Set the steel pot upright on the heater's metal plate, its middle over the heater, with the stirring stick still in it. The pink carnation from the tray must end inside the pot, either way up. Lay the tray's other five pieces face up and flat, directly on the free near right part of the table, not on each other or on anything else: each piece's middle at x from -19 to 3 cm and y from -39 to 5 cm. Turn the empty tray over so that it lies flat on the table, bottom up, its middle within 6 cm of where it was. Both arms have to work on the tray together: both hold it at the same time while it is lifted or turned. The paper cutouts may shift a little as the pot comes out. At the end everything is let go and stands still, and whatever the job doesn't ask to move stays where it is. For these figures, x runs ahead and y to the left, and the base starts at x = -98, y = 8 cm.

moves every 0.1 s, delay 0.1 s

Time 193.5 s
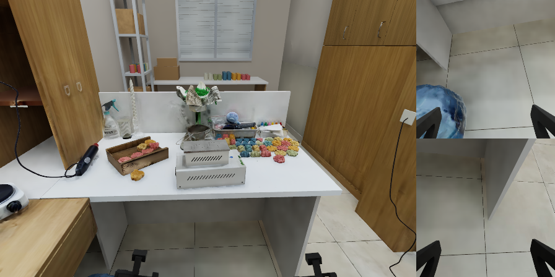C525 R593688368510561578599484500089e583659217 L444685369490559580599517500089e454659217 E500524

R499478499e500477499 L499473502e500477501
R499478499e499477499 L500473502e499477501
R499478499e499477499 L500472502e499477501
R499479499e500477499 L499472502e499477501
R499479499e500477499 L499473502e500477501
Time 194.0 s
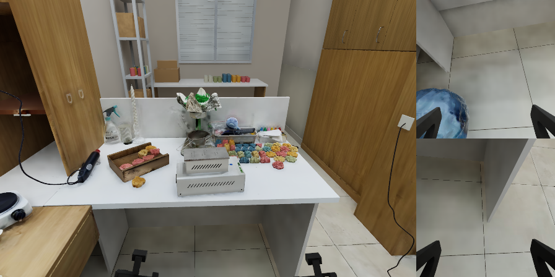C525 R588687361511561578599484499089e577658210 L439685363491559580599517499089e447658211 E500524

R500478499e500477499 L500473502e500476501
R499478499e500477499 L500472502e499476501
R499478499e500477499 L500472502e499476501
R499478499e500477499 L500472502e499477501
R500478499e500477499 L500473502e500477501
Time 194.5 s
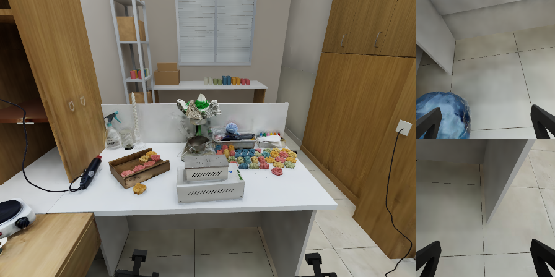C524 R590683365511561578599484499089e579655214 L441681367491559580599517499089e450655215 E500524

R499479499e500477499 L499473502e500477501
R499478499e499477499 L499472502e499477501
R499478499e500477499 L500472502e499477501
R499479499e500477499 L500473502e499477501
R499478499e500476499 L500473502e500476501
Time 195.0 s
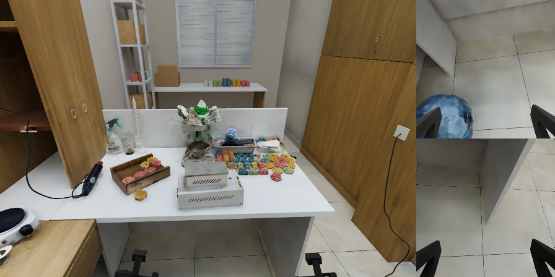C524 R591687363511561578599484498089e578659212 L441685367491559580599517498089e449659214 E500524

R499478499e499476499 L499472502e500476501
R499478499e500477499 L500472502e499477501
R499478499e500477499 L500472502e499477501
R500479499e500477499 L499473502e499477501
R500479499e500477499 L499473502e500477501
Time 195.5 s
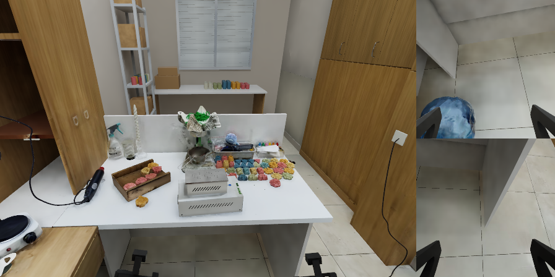C525 R593685367510561578599484500089e584656216 L444682367490559580599517500089e454656216 E500524

R499478499e500477499 L500473502e500477501
R499478499e500477499 L500473502e499477501
R499478499e500477499 L500473502e499477501
R499479499e499477499 L500472502e500477501
R499478499e499477499 L500472502e499476501
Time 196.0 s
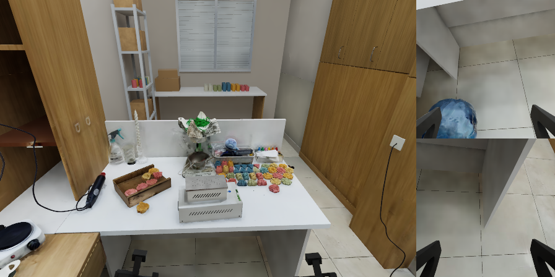C524 R590686365510561578599484500089e581658214 L441684367490559580599517500089e451658215 E500524

R500478499e500476499 L500473502e499476501
R499478499e500477499 L499472502e499477501
R499478499e500477499 L499472502e500477501
R500478499e500477499 L500473502e500477501
R500478499e500477499 L500473502e499477501
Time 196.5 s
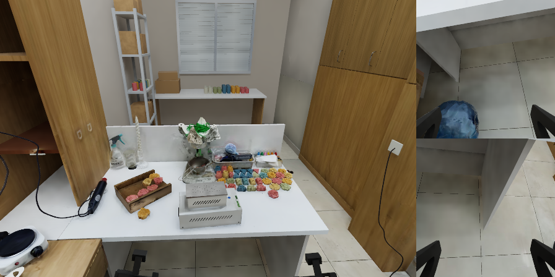C524 R592689363510561578599484500089e582660212 L443686364490559580599517500089e452660212 E500524

R500478499e500477499 L500472502e499477501
R499479499e500477499 L500472502e499477501
R499478499e500477499 L499473502e499477501
R500478499e500477499 L499473502e499476501
R500478499e500477499 L499474501e500476500
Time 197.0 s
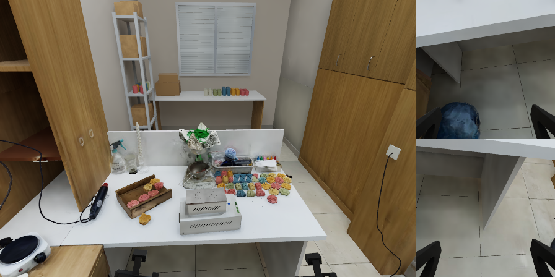C524 R590687366510561578599484500089e580658214 L441684367490559580599517500089e450658215 E500524

R500478499e500477500 L499474501e500477500
R500478499e500477500 L500474501e500477500
R500478499e500477500 L500474501e500477500
R500477500e500477500 L500474501e499476501
R500477500e500477500 L500475501e499476500
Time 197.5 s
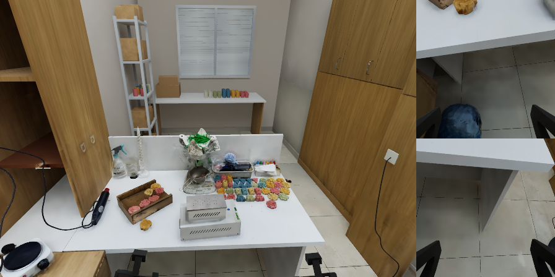C524 R590685364511561578599484499089e579656213 L441683367491559580599517499089e449656215 E500524

R500477500e500477500 L500476501e500477500
R500477500e500477500 L500475501e500477501
R500477500e500477500 L500476501e500477500
R500477500e500477500 L499475501e500476500
R500477500e500477500 L499475501e500476500
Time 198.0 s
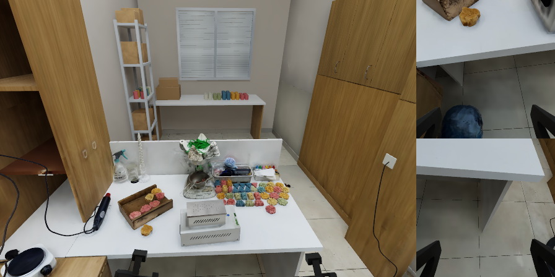C524 R593685368509561578599484501089e585657217 L443683368489559580599517501089e455657216 E500524

R500477500e500477500 L500475501e500477500
R500477500e500477500 L500475501e499477500
R500477500e500477500 L500475500e499477500
R500477500e500477500 L499476500e500477500
R500477500e500477500 L499476501e500477500
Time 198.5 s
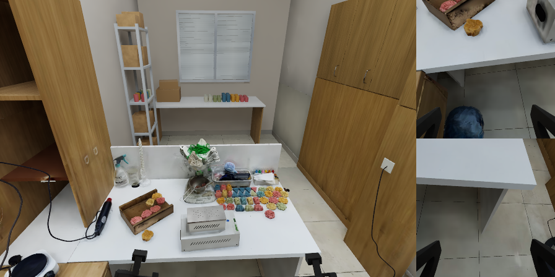C524 R592687365511561578599484499089e581658214 L443684367491559580599517499089e451658215 E500524

R500477500e500477500 L500476501e500476500
R500483500e500482500 L500482501e500482500
R500490500e500490500 L500488500e500490500
R500496500e500495500 L500494500e500495500
R499498500e500497500 L500497500e500497500
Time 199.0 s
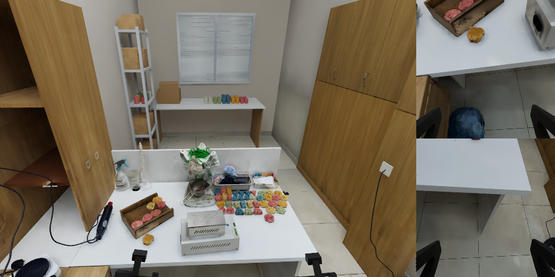C524 R590684366512561578599484497089e576655216 L440682371492559580599517497089e447655219 E500524

R500498500e500497500 L500497501e500497501
R500498500e500497500 L500496501e499497501
R500498500 L500497501
L500497500
R500498500 L500498500
L500498500
L500498500
L500498500
L500498500
L499498500
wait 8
L500498500
hold
hold
L500498500
hold
hold
hold
hold
hold
R500491500e500491500 L500491500e500491500
R500484500e500484500 L500484500e500484500
R500479500e500479500 L500479500e500479500
R500477500e500477500 L500477500e500477500
R500477500e500477500 L500477500e500477500
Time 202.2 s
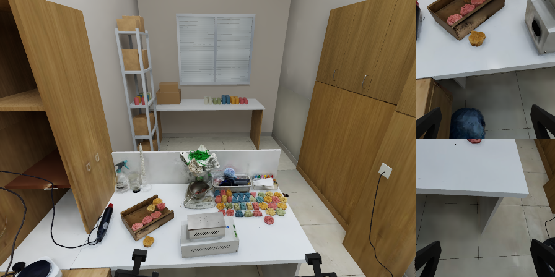C525 R589686362510561578599484499089e579658211 L440684363490559580599517499089e449658211 E500524

R500477500e500477500 L500477500e500477500
R500477500e500477500 L500477500e500477500
R500477500e500477500 L500477500e500477500
R500477500e500477500 L500477500e500477500
R500477500e500477500 L500477500e500477500
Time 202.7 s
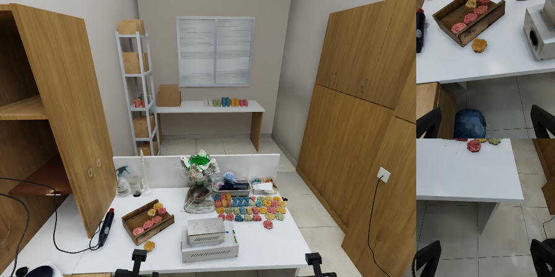C525 R587689365511561578599484499089e576660213 L438686367491559580599517499089e446660215 E500524

R500477500e500477500 L500477500e500477500
R500477500e500477500 L500477500e500477500
R500476500e500477500 L500477500e500477500
R500480500e500480500 L500480500e500480500
R500487500e500487500 L500488500e500487500
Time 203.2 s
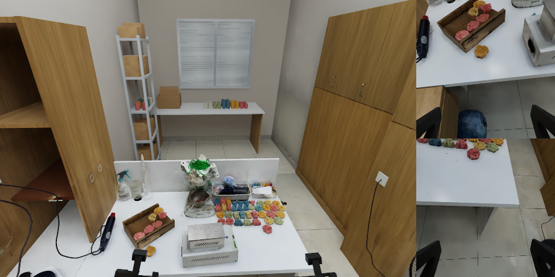C524 R589686365510561578599484500089e579658214 L440683366490559580599517500089e450658214 E500524

R500495500e500492500 L500494501e500492500
Re500494500 Le500494500
Re500495500 L500498500e500495500
R500498500e500498500 Le500498500
hold
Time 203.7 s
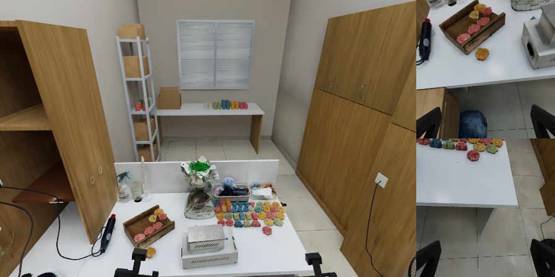C526 R587692366511562578599484499089e576663215 L438688369491559580599517499089e446663216 E500525

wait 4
R500498500
R499498500
R500498500
R500498500
R500498500
R500498500
R500498500
R500498500 L500498500
hold
R500498500
R500498500 L500498500
R500498500 L500498500
L500498500
L500498500
L500498500
R500498500 L500498500
hold
L500498500
L500498501
hold
R500498500 E499678
E499678
E500636
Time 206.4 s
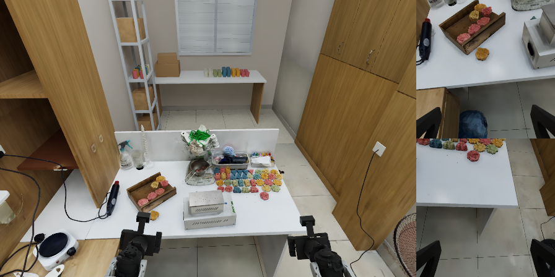C533 R589685365511562578599484499089e578656214 L440682367491559580599517499089e448656215 E500536

E500561
L500498500 E500512
L500498500
L500498500
R502497495500497501500 L499496492
R504495489500493501500 L497494484499500499500
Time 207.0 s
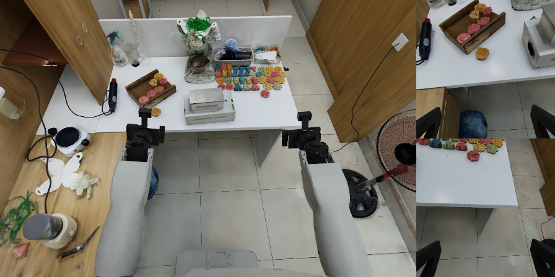C561 R592681360510562578599485499089e583652208 L443678363491559580599517499089e451652209 E500560

R511492476500486501500 L495492466497500498500
R517491466499481502500 L492490453496501497500
R525488453499474502500 L490487438495501497500
R530485445499469503500e591461455 L489486428494501497500
R526484443499467503500e589455458 L490483421493501496500
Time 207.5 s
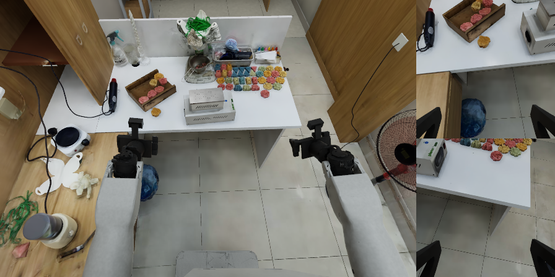C561 R596677349486561578596490525089e602647198 L439672345493562578599513498089e448650195 E500560

R522486448499471503500e576457465 L495489446495501497500e491486452
R523485445499469503500e574452467 L494487441495501497500e491482448
R519487454499474502500e559458475 L496490461497501498500
R522486450499472502500e558454478 L494487448496501497500e493480454
R517490464499480501500e540466486 L497492464497501497500
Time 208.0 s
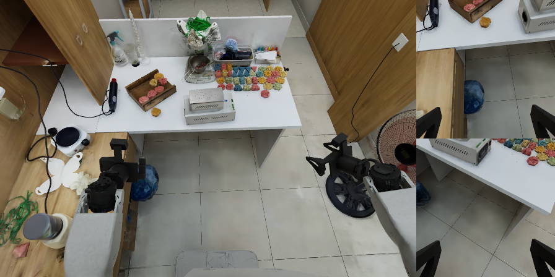C561 R602672330454559566580495560089e627633186 L435666321496567574600509497089e445644173 E500560

R519491460499478502500e538463488 L494489448495501497500e492476454
R516491460499478503500 L492485435494501496500
R519492461498479502500 L490480421494502496500e493455429
R516495474499486500500 L490483422493502496500e496451430
R509497482499491500500 L493483426494502496500e498449434
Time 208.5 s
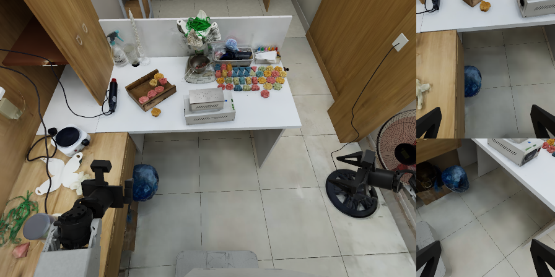C561 R610667312431557543552499585089e644618181 L431661299500571570600504496089e442635154 E500560

R503498492500496501500 L494485439495501497500e501456446
R501498497 L497488451496501497500e503463457
L500493470497501498500e503476474
L502497488
L503497499
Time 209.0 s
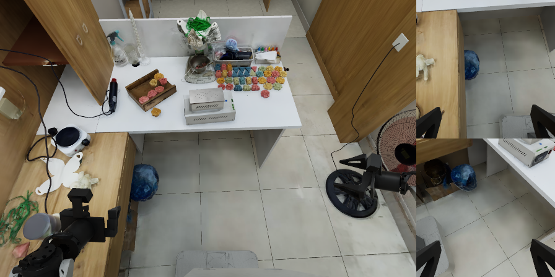C561 R611667309428557539547499588089e646616181 L427657279503575566600501495089e442621136 E500560

L503498500
L502498500
L502498500
L501498500
L501498500
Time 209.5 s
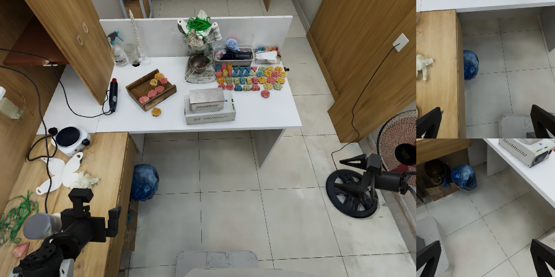C561 R611667309428557539547499588089e646616181 L428657280503575566600500495089e442621137 E500560

L501498500
L501498500
L501498500
L501498500
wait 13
B505501499
B510501498
B515502497
B518503496
B520503496
B520504496
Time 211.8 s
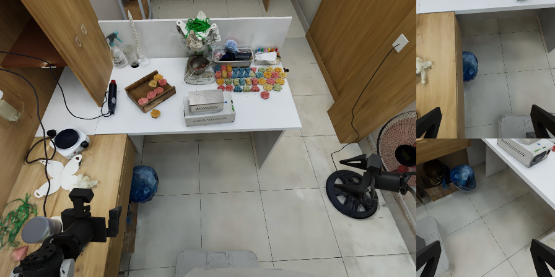C561 R607662308428557539547499588089e642611180 L424652278503575566600500495089e438616135 E500560

B520504496
B520504496
B520503496
B520503496
B520503496
